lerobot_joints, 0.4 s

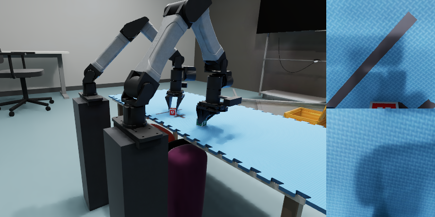R joints 8 127 76 -40 0 88, 361 -152 32, -3 0 -100, -98 -18 3, 30. L joints -27 134 91 -49 0 -68, 340 33 39, -3 2 -100, 66 -75 -3, 30. Camera -232 -749 312, 53 81 -27, 84 -55 1
{"right_j1.pos": 8.4, "right_j2.pos": 126.8, "right_j3.pos": 75.8, "right_j4.pos": -40.5, "right_j5.pos": -0.2, "right_j6.pos": 88.0, "right_grip.pos": 40, "left_j1.pos": -26.7, "left_j2.pos": 134.3, "left_j3.pos": 91.2, "left_j4.pos": -48.6, "left_j5.pos": -0.1, "left_j6.pos": -68.3, "left_grip.pos": 40}

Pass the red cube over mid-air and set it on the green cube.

{"right_j1.pos": 8.4, "right_j2.pos": 126.8, "right_j3.pos": 75.8, "right_j4.pos": -40.4, "right_j5.pos": -0.2, "right_j6.pos": 88.0, "right_grip.pos": 0, "left_j1.pos": -26.5, "left_j2.pos": 134.2, "left_j3.pos": 90.4, "left_j4.pos": -47.5, "left_j5.pos": -0.1, "left_j6.pos": -67.8, "left_grip.pos": 0}
